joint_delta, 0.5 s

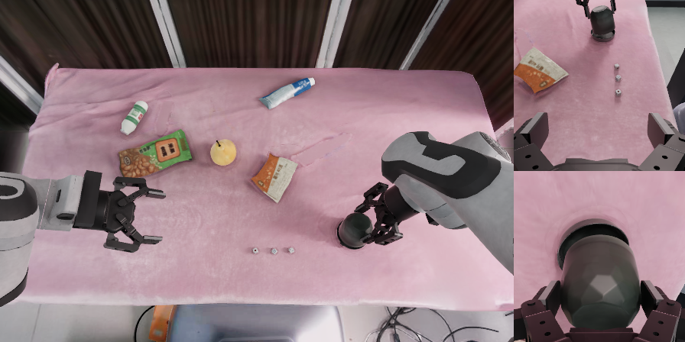R joints -9 12 -7 -139 31 126 9, 400 -288 77, -20 46 -86, -97 2 24, 67. L joints -1 -4 15 -147 -57 110 96, 403 168 203, 0 -82 -57, -100 0 1, 84. Camera 232 -37 851, 38 0 -93, -3 -100 -1

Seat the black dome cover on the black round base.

R504516501508486508499488 L500483497493502502489501
